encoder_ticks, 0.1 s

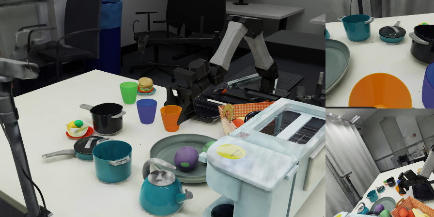R joints -13 126 71 36 -3 1, 570 -120 41, 93 -16 -32, -18 -98 -3, 68. Camera 1520 576 614, -72 -56 -41, -62 79 0
1904,3479,2861,2452,2019,2055,68

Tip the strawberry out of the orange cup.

1900,3477,2841,2487,2047,2044,54
